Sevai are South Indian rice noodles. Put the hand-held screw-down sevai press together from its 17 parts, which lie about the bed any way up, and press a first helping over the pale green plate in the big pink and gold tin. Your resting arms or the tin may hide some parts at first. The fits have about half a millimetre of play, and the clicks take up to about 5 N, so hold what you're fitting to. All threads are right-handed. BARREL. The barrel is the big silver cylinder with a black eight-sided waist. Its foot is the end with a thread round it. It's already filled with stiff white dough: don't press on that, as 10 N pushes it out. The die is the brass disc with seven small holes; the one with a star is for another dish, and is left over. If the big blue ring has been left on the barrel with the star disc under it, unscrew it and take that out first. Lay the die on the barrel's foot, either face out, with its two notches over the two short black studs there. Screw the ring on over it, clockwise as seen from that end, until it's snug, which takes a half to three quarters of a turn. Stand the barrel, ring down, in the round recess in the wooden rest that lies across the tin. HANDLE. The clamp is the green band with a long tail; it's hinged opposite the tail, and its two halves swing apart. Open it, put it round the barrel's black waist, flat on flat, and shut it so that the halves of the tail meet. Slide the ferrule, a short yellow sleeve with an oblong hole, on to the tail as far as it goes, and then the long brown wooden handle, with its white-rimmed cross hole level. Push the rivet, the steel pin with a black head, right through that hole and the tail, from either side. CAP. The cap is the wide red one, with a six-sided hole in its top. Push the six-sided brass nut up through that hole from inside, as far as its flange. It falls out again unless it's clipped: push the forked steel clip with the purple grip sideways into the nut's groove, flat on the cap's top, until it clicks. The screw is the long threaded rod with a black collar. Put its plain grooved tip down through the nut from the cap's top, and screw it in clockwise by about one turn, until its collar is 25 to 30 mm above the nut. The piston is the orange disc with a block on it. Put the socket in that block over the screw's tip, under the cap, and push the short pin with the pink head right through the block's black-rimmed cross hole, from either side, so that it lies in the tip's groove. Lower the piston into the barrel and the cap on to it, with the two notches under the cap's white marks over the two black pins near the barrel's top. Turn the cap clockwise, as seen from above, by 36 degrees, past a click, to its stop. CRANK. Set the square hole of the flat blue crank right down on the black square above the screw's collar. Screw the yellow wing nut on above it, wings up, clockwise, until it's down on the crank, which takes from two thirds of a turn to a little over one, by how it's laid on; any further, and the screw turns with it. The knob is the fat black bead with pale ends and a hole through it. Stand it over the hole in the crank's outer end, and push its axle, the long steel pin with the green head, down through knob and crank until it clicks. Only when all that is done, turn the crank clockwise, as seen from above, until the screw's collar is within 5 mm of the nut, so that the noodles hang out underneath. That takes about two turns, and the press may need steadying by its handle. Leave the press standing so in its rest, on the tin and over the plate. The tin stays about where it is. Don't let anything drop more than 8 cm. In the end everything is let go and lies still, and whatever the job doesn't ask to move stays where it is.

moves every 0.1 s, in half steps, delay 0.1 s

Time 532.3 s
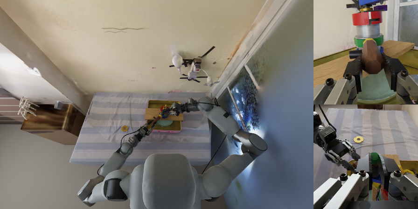C564 R506756355413549503504500600014e629714284 L491788349570499571571501430026e396758221

R496502498
R500500500
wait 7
R500500500500500500520 L500500500500500500516
R500500500500500500520 L500500500500500500516
R500500500500500500517 L500500500500500500513
R500498502500500500505
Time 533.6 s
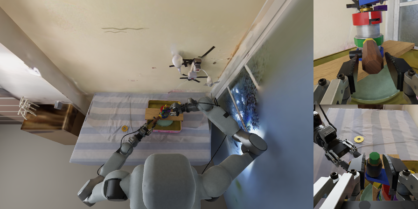C564 R506756355413550503504500600029e629714284 L491788349570499571571501430038e396758221

hold
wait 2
R510490501 L489500487
R522482499 L477500476
R526462502 L460490461
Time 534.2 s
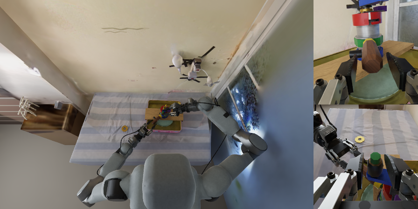C564 R507755355413549502503501600032e630713283 L489788347570499571571501430040e394755219

R520446501 L451480451
R530446500 L453456451
R548454499 L459438455
R548468501 L470438464
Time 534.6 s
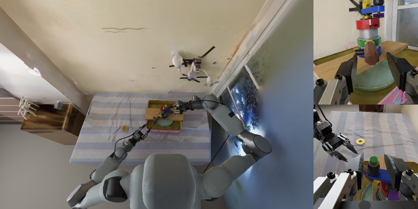C564 R512746354413549502503501600032e632711281 L481782339570499572572501430040e387746214

R540474505 L480454473
R522488503 L491476485e493480484
R510494505 L496492494e505500488
hold
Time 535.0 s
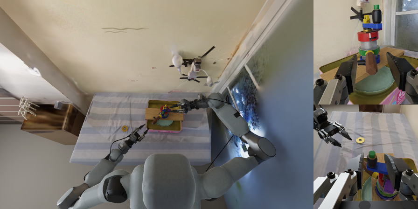C564 R519743354413550503503501600032e634708278 L477775334570499571571501430040e382737211

hold
hold
hold
hold
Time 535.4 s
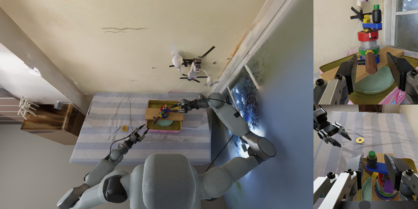C564 R519742355413550503503500600032e634708278 L477775334570499571571501430040e382737211

hold
hold
hold
hold
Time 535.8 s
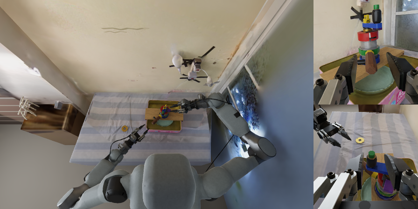C564 R519742355413550503503500600032e634708278 L477775334570499571571501430040e382737211

hold
hold
hold
hold
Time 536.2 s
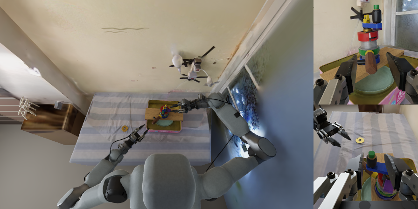C564 R519742355413550503503500600032e634708278 L477775334570499571571501430040e382737211

done
